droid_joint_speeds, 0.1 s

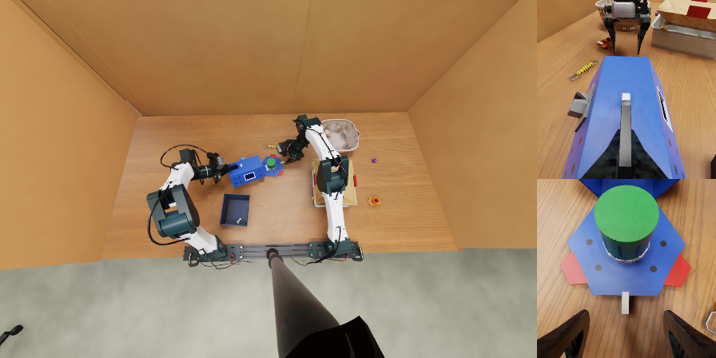R joints 12 148 131 -79 -33 -100, 445 -62 50, -18 52 -84, 94 34 0, 58. L joints 16 106 65 -44 68 85, 359 194 131, 29 -89 -36, -95 -32 2, 6. Camera 19 35 896, 35 -1 -94, -2 -100 0

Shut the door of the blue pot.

[0.02, -0.01, -0.13, 0.17, 0.07, 0.01, 0.38, 0.00, 0.00, 0.00, 0.00, 0.00, 0.00, 1.00]
